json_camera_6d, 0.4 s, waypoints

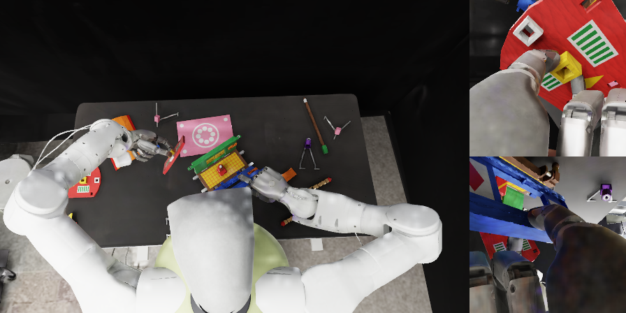R 35 92 1106, -55 -4 83, 45 83 34, 16, tips -39 -81 196, -36 -103 195, -20 -74 103, 1 -77 96, 20 -84 87. L -224 -10 1109, 80 55 26, -14 -25 96, 22, tips -44 77 198, -42 109 198, -20 74 102, 0 76 96, 18 82 86. Camera 1217, 1 -33 -94
{"right": {"position": [0.035, 0.092, 1.106], "rotation": [0.701, -0.562, 0.440, 0.449, 0.826, 0.339], "gripper": 0.016, "thumb": [-0.039, -0.081, 0.196], "index": [-0.036, -0.103, 0.195], "middle": [-0.020, -0.074, 0.103], "ring": [0.001, -0.077, 0.096], "little": [0.020, -0.084, 0.087]}, "left": {"position": [-0.224, -0.010, 1.109], "rotation": [-0.590, 0.799, 0.120, -0.139, -0.247, 0.959], "gripper": 0.022, "thumb": [-0.044, 0.077, 0.198], "index": [-0.042, 0.109, 0.198], "middle": [-0.020, 0.074, 0.102], "ring": [0.000, 0.076, 0.096], "little": [0.018, 0.082, 0.086]}}

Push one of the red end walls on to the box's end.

{"right": {"position": [0.036, 0.092, 1.106], "rotation": [0.702, -0.561, 0.439, 0.449, 0.827, 0.338], "gripper": 0.000, "thumb": [-0.039, -0.081, 0.197], "index": [-0.036, -0.102, 0.195], "middle": [-0.020, -0.074, 0.103], "ring": [0.001, -0.077, 0.096], "little": [0.020, -0.084, 0.087]}, "left": {"position": [-0.252, 0.044, 1.097], "rotation": [-0.295, 0.955, 0.006, 0.076, 0.017, 0.997], "gripper": 0.000, "thumb": [-0.044, 0.077, 0.198], "index": [-0.042, 0.109, 0.198], "middle": [-0.020, 0.074, 0.102], "ring": [0.000, 0.076, 0.096], "little": [0.018, 0.082, 0.086]}}
